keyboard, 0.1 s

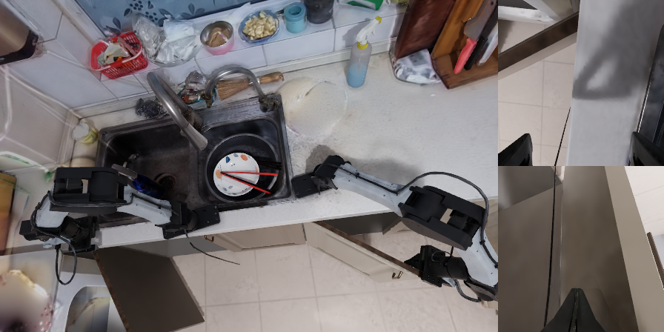R 289 1039 75, -53 83 15, -34 -4 -94, 0. L -719 877 155, -15 99 -8, -20 5 98, 65. Camera 928, -19 90 39, 98 21 0

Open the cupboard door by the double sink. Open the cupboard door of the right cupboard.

R> a1 s2 L> d1 r3 w11 e2
